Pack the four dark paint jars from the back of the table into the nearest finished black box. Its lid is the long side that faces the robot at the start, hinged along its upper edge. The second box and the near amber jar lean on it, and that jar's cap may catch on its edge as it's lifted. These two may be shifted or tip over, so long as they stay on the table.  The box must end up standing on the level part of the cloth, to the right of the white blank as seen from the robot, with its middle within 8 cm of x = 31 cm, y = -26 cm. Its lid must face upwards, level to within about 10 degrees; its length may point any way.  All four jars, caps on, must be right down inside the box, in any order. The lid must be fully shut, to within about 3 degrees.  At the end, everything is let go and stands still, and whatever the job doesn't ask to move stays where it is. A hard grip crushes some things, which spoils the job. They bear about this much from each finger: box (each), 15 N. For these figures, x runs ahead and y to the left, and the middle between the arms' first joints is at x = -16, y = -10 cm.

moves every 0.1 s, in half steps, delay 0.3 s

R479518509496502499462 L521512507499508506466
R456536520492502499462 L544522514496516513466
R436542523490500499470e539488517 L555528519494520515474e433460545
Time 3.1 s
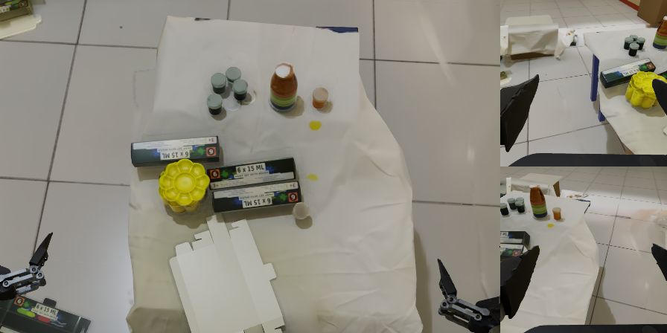C566 R581728322478526594597499523092e585739167 L416730334530527592595501469092e385729178

R460524515494500499488e547472506 L532516512497512508491e447460529
R455528512492498499500 L532520510497512508500
R452540519490502499500 L544528514496518513500
R438542522490502499500e538500541 L553528517496520515500
R459524513e548480526 L530518512497512508500e459462540
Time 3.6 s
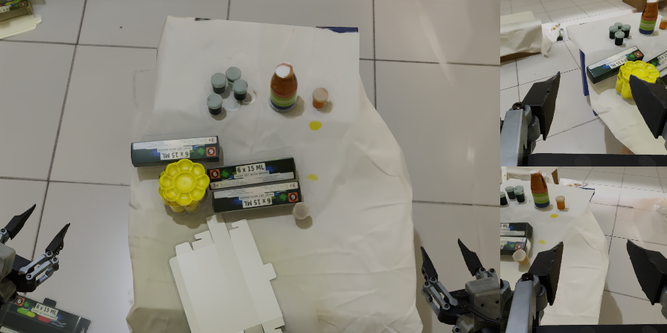C566 R570738327482535592598500519055e592737172 L428736338540534585589510455058e374722187

R455526512494498499500 L530518512497512508500e456454546
R452538520490502499500 L542528515496516515500
R439542524490500499500e525516563 L553530517494520515500
R462524515e538490543 L532518510497512508500
R461530513494500499500 L528518512497510510500
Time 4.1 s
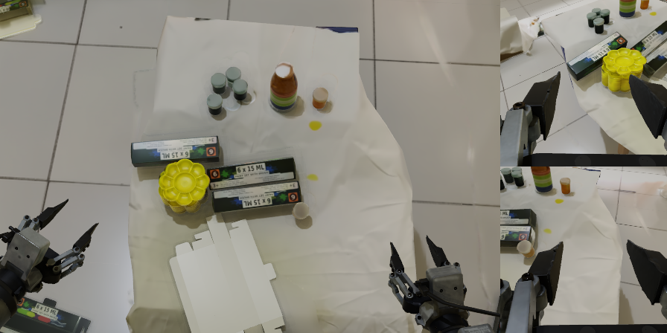C566 R560746331485541590599500517055e597739180 L437742341547541578581517443058e364714199

R456540520490504499500 L542526515496516513500e463428586
R441544524488502502500e521514580 L551526519496520515500e462406606
R462526515494500499500e534492558 L526520511497512510500
R464528515494498497500 L526520511497512510500
R454540520490502497500 L544526514496516513500
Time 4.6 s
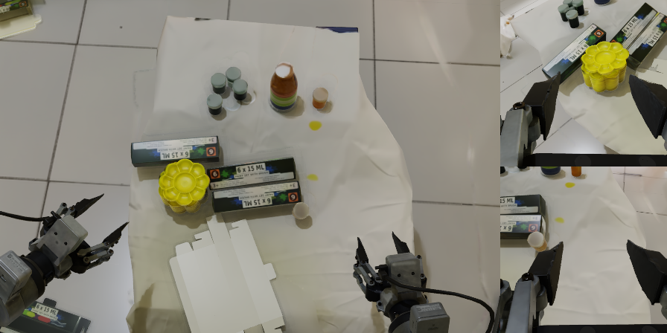C566 R549755336487548587599501514055e600743194 L449747345553549569569523431058e357705217

R443546524490502499500 L549526520496520515500
R462528515 L534512516497512506500
R464530515492500501500e499506553 L531512518497510508500
R456538520490504499500e491512572 L543522517496516513500e522538562
R445544526490502497500 L555524519496520513500e526532573
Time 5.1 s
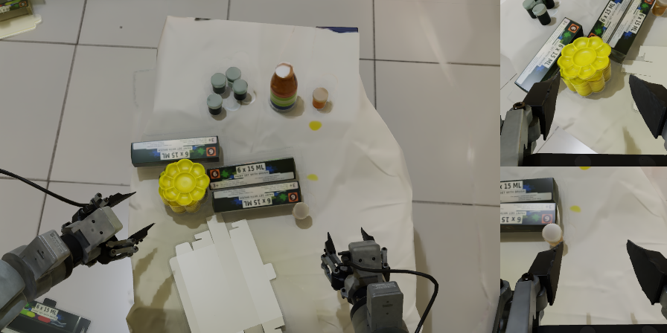C566 R539763341488554584599500513055e601746210 L458753348556556561557527423058e358707233

R460528515494500499500 L528516516499512508500
R464530515494502499500e489506550 L532516514497510508500
R456540520490504499500e478508563 L543524517496516515500
R445546524490502497500 L555524519496520513500
R466528517494500499500 L528516514497510508500e517494548
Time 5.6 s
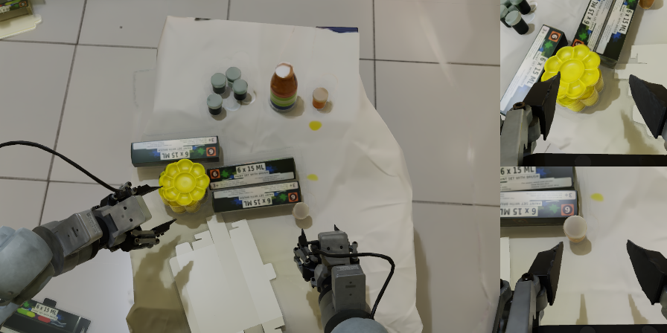C566 R530772345492560580600501510055e597750223 L467759351557564551544530415058e364715246

R487512506e512486531 L532520516497512510500e520490556
Re532472530 L543526518496518515500
L549526518496518513500
L524514515497510508500
Re524476525 L520512511497508506500
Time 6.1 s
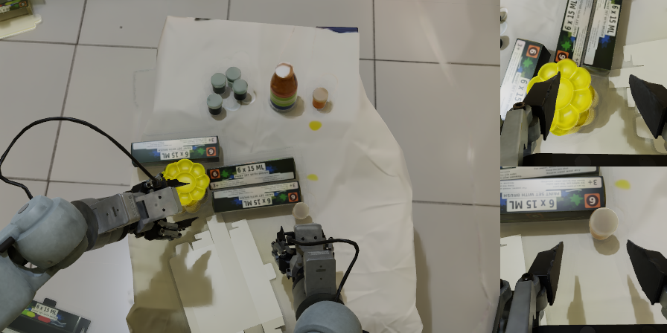C566 R522777348492564576600501509055e594750233 L479764355556572540526531408058e371717260

Re535464534 L522514511497508506500
R504498501 L525514509497508506500e519484538
L519512510499506506500e512480533
Re528466531 L515508508501506506500
Re533458538 L513508504499506504500
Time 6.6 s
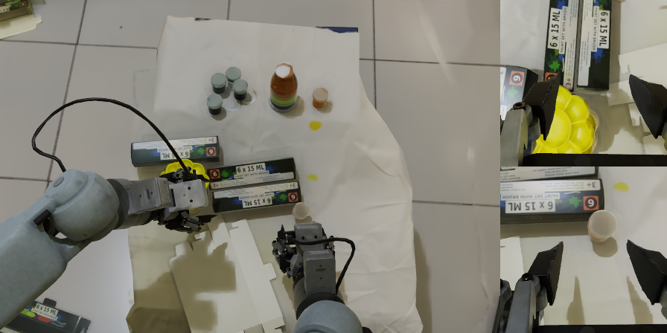C566 R522777348492564577600500510055e599745238 L486768357555577533516529406058e377717271

R504500501 L513506504498506502500
L511506507501504504500
Re522470525 L513508506499504504500
Re524464531 L510504503
R506500501 L503500504e499484508
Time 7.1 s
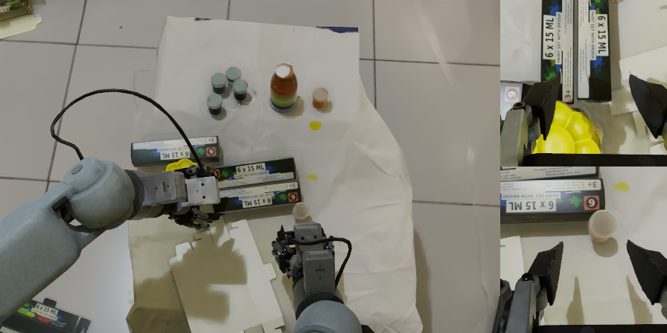C566 R522777348492564577600500510055e602741241 L489770359553579530510530405058e380715277

Le497486504
hold
hold
hold
hold
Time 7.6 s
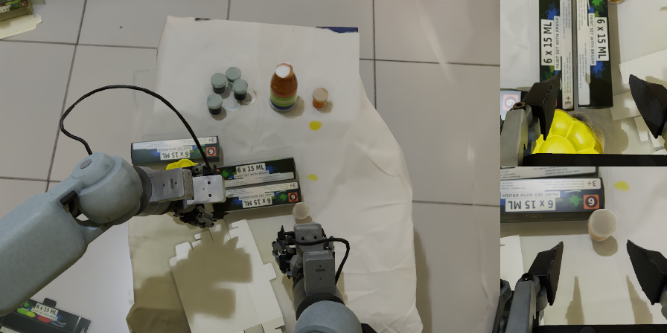C566 R522777348492564576600501510055e604738244 L491770359553580529509529405058e382713279

hold
hold
hold
R501502504 L502506502
R503506508 L504512501
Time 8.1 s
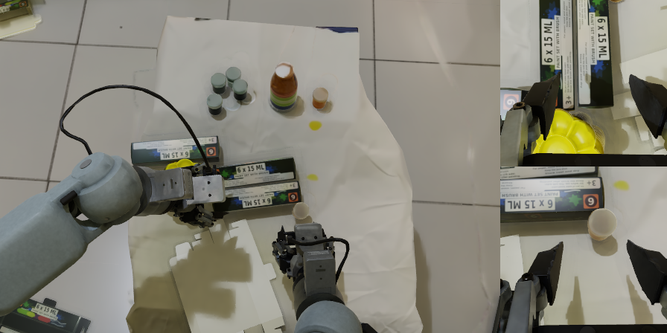C566 R522778348492564576600501509055e605737245 L491770359553580529509529405058e382713279

R503506508 L504512501
R503506510500496500500e514478514 L506514501500498500500
R504506512e516472516 L506514503
R507504509 L506512499e501492506
R503506506 L504510503500496500500e499488508
R503508508500496500500 L503512506
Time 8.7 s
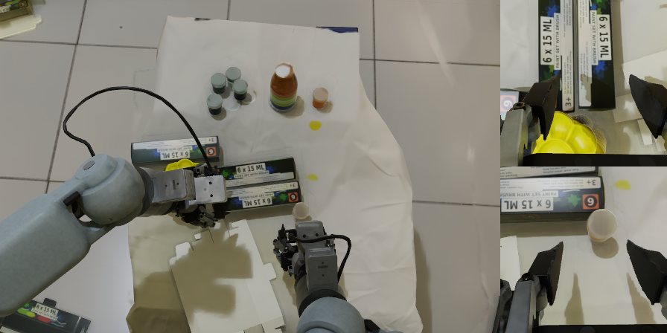C566 R524779350491564576599501511055e607735246 L492773360553580529510529405058e382714280

R503506510e509484509 L502512502
R505506509e508484513 L504512501
R501508510 L504514501500498500500
R501508508 L504514501
R501506508 L502514500e501488508
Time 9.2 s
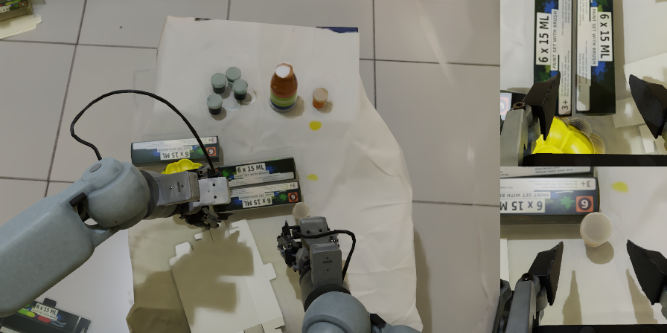C566 R524780352490564576599501512055e608732248 L492776361552580530511529405058e383713280

R497506510 L500514502e499484508
R495506509 L497510504
R495506509e502492512 L499510504
R495508511e502490512 L501512504
R497506508 L503512504
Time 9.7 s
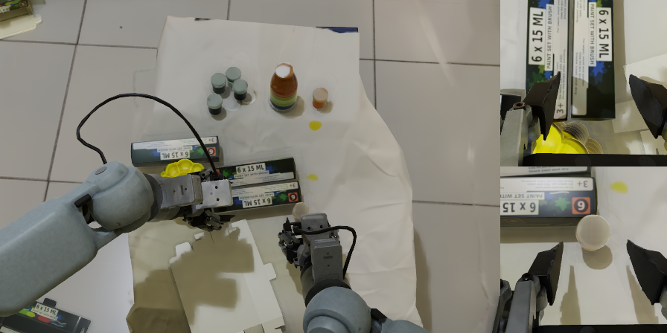C566 R525783354490564576599500512055e608731249 L493779361552580531512529405058e383713281

R499508508 L502512502
R495508511 L500510502e501486508
R497506508 L500510500e499482508
R497502504 L498504502
R496500501
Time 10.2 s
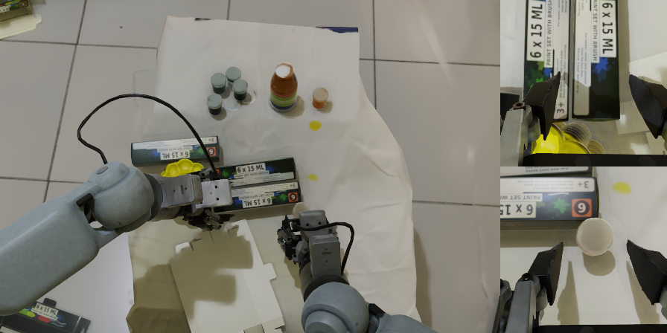C566 R525785357490564576599500512055e608731251 L493782362552580531512529405058e384712282

R496498501
R496498501
R496498501
hold
hold
hold
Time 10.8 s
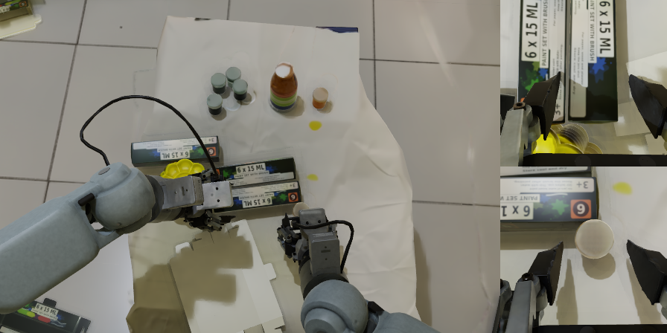C566 R524785357490564576599500512055e608731251 L493782362552580531512529405058e383711283

R500500500500498500495 L498500502500500502495
R500500500500498500495 L498500502500500502495
R502500500500500500493 L498500500500500500493
R502500500500500500493 L500502498500500500493
R500500500500500500493 L500502498500500500493
R500500500500500500493 L499502496500500500493
R500500500500500500493 L499502496500500500493
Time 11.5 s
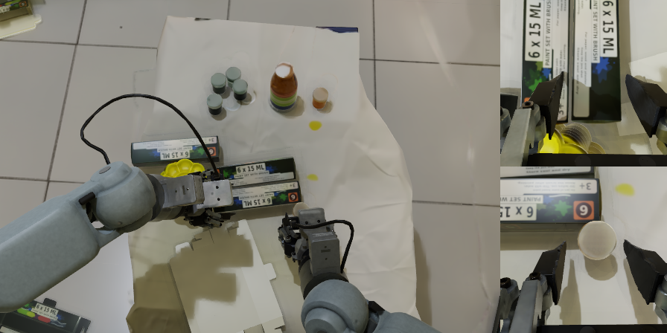C566 R524785357489564576599501513047e608731251 L493782362551580531512529405050e384711283

R500500500500500500493 L499502496498500500493
R500500500500500500493 L500500498500500500493
R500500500500500500493 L500500500500500500493
R500500500500500500493 L500500500500500500495
R500500500500500500493 L500500500500500500495
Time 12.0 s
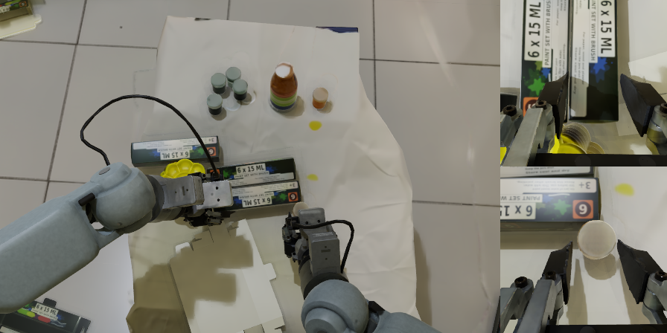C566 R524785357490564576599501513036e608731251 L493782362552580531512529405044e383711283

R500500500500500500493 L500500500500500500506
R500500500500500500493
R500500500500500500495
R500500500500500500495
R510500501500500500506
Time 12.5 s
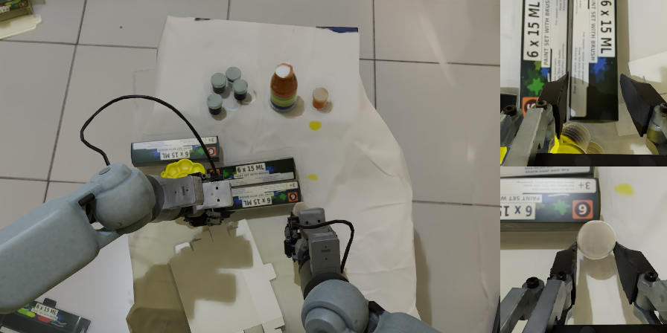C566 R524785357490564576599501513030e608730251 L493782362552580531512529405043e383711283

R523500503
R531500504
R533500506
R531500504494500499500 Le499482506
R527500504488500498500 Le497480508
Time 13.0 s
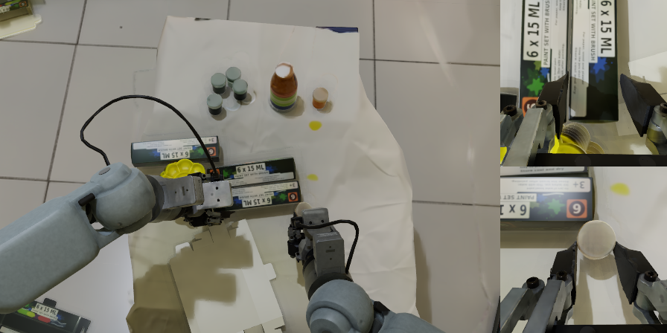C566 R527785357489564576599501514030e609729250 L493782362552580531512529405043e383710283

R527500506488502498500
R519500506494502499500
R519500506494502497500e508478515
R517500504488502498500e507472523
R521500505485500496500 Le499478508
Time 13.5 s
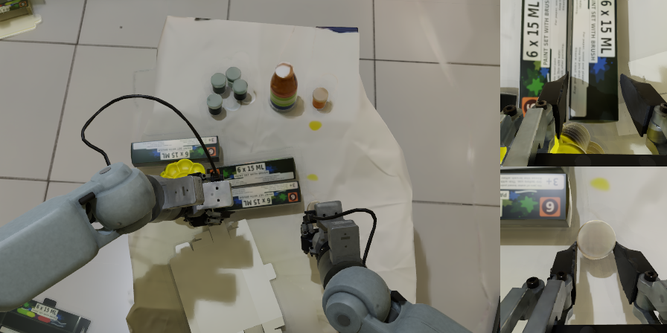C566 R532785358489570571599501514030e612725251 L493782362551580531512529405044e383708283

R521500505485500496500 Le497476510
R517500506492502497500
R511500507e506478513
Re506480511
hold
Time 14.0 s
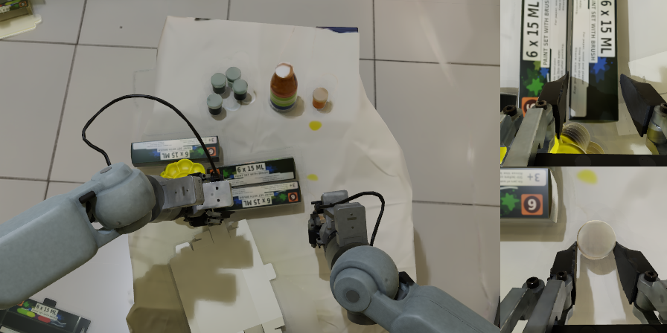C566 R536785358491577563599500513030e613721255 L493782362551580531512529405044e383706284

hold
hold
R500500500500500500524
R500500500500500500524
R500500500500500500519
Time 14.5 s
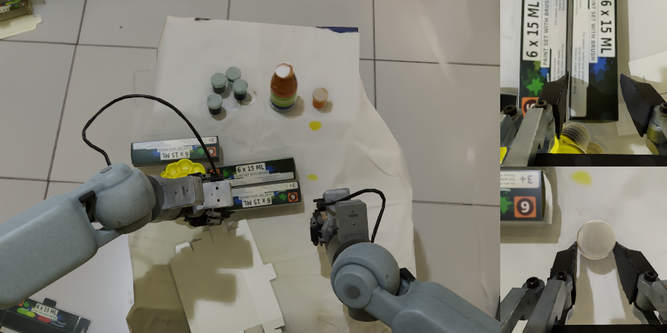C566 R536785358491577563599500513030e613719256 L493782362551580531512529405044e383706284

R500500500500500500507
hold
hold
hold
hold
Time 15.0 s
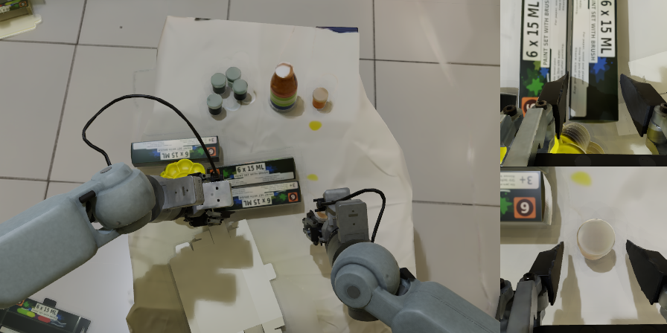C566 R536785358491577563599500513054e614718255 L493782362551580531512529405044e383705284

R502474484507494493500 L500492498
R504450467516486486500 L501484496
R497452466517486488500 L503484496
R496468470516486486500 L507466495
R499474474521482479500e521468489 L505448495e493466507
R497484476523480479500e519468491 L510434499e493458509
R496488482523480479500 L508438497
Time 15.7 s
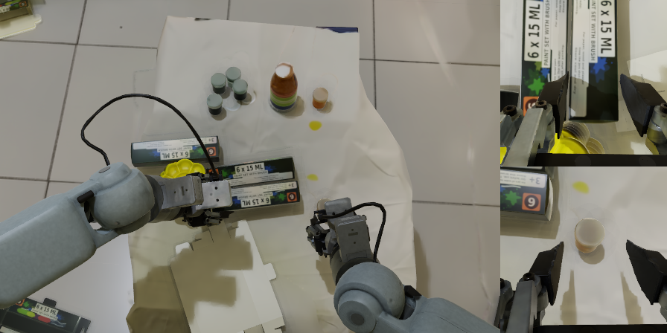C566 R537776354493570571597488521054e618715252 L492780361551581531512529405044e382703285

R498494484521480479500 L513450490500510500500
R496496484521480479500 L517456492500520500500
R498496484521482479500 L518462496502530502500
R498498484521482479500 L516470496501534504500e518456526
R500496486521482479500 L516472498501534504500e522460527
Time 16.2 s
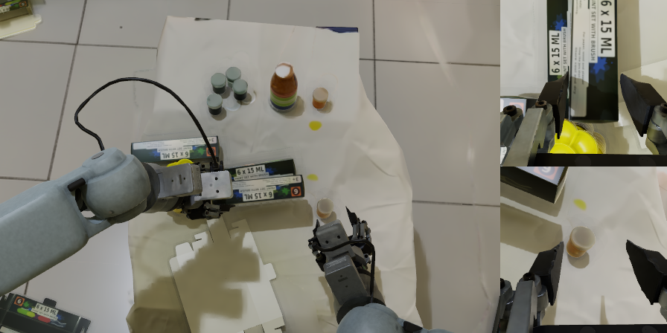C566 R538771351492553585587462532054e621710248 L494766359553580527506528404044e382695287

R500500486521482477500 L514472500501536504500
R502498488521482477500 L516474498501536504500
R502500486521482479500 L516474498502534502500
R504498487523482479500 L518474496500536502500
R504500487521482477500 L518476496501536504500
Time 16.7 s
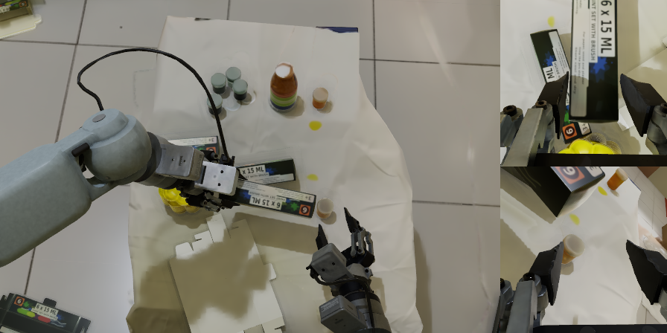C566 R537768349486535593571438534054e624707245 L498759357556582508473528408044e387687293

R506500487521482477500 L513482504502518502500
R505496491523482479500 L503494506
R505498491523482477500
R507496491523484477500
R507494491523484479500
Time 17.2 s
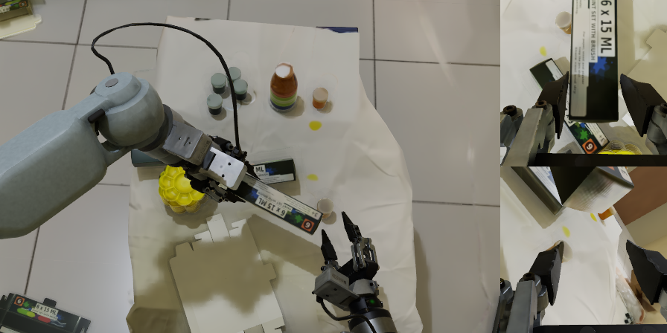C566 R537766346474518595551419529054e625705242 L501755356556583497453528416044e393684298

R505494491523482479500
R507496493523482477500
R507494495523484477500
R507494493525484478500
R505492493525482478500
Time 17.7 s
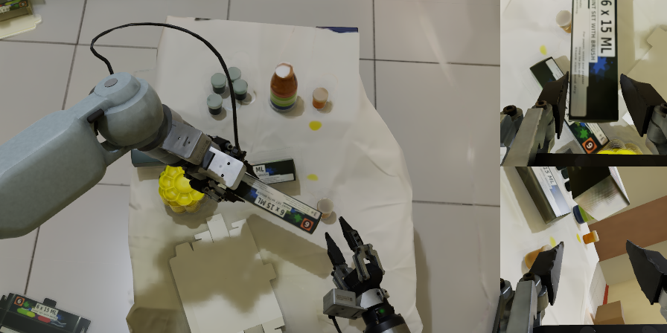C566 R536763343460503591529406516054e627702240 L501755356556583497453528416044e393684298

R507496493523482477500e503496490
R507492495525484476500e503498490
R509492495525484478500
R505490495523482479500
R507492495523484477500
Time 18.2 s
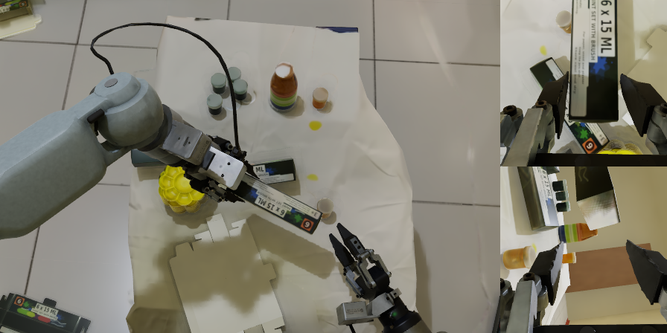C566 R537761340444493583507400497054e627701240 L501755356556583497453528416044e393684298

R505490493525484478500
R506496497515490488500
R506500503
hold
hold
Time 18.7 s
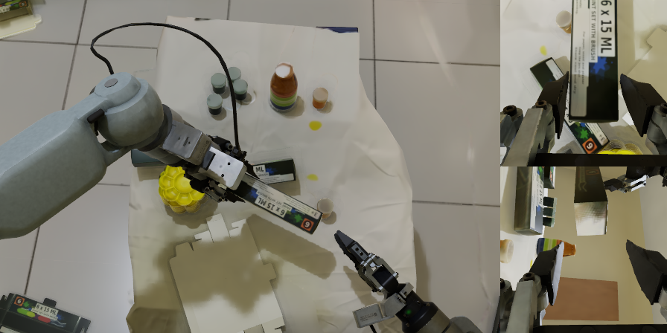C566 R538759339432489572492403477054e627700240 L501755356556583497453528416044e393684298

hold
R476498513502498498495
R459498524504498497495
R457494526504498497495
R478496517
R482496515
R478498513
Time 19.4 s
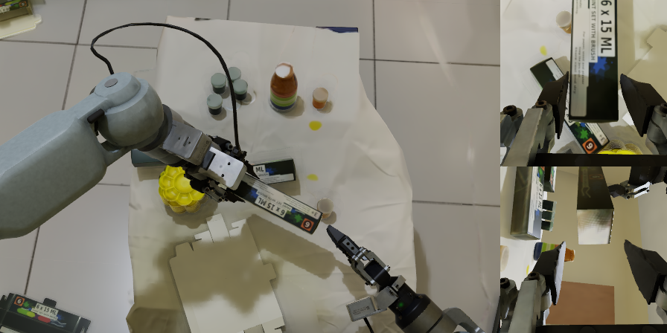C566 R531759342430489571491403476050e626701243 L501755356556583497453528416044e393684298

R478494513
R483494512
R485494510
R485496510
R485496510
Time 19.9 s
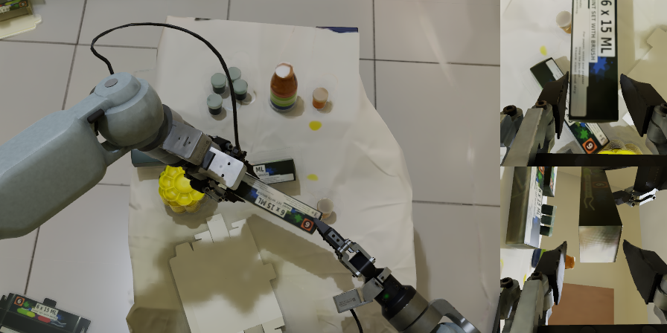C566 R527759344430489571490404476049e625703247 L501755356556583497453528416044e393684298

R485494510
R491494509
R495496505
R498498502
hold
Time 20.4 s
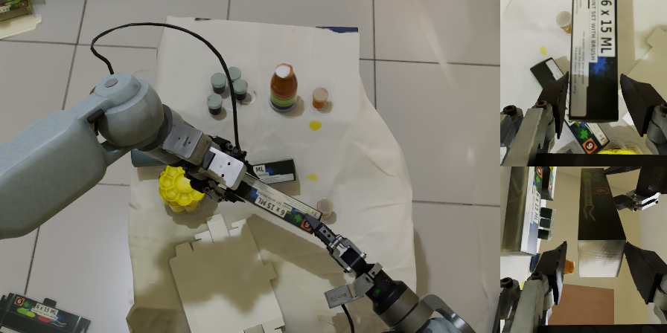C566 R524759346430489571490404476049e624704248 L501755356556583497453528416044e393684298

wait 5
R500500502500500500495
R500500502500500500495
R500500500500500500494
R500500500500500500494
R500500500500500500494
R500500500500500500494
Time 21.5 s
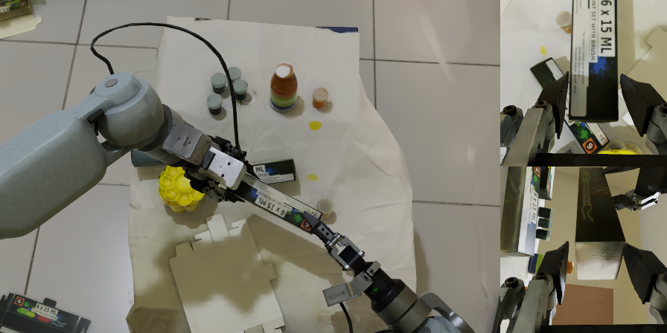C566 R524758346430489571490404475044e623704249 L501755356556583497453528416044e393684298

R500500500500500500494
R500500500500500500494
R500500500500500500494
R500500500500500500495
R500500500500500500495
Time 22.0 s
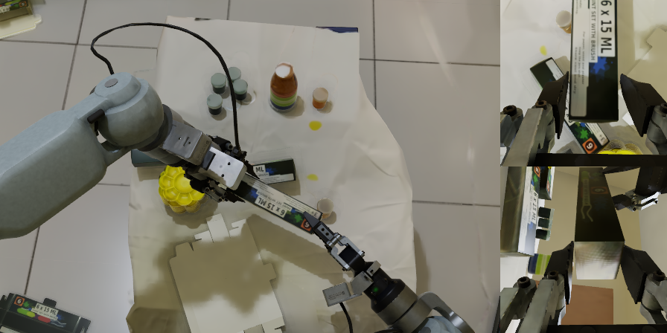C566 R524758346430489571490404475036e623704249 L501755356556583497453528416044e393684298

R500500500500500500507
hold
hold
hold
L500498500500500500521
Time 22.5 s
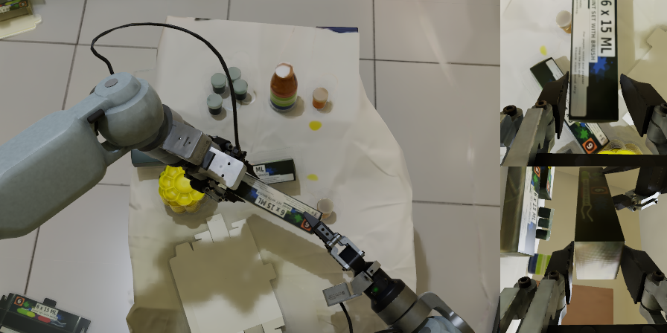C566 R524758346430489571490404475036e623704249 L501755356556583497453528416044e393684298

L500496500500500500521
L505482491502502498516
L510468485501502494505
R500500500487500506500 L517470480505502489500
R500500500473500512500 L521480477506502487500
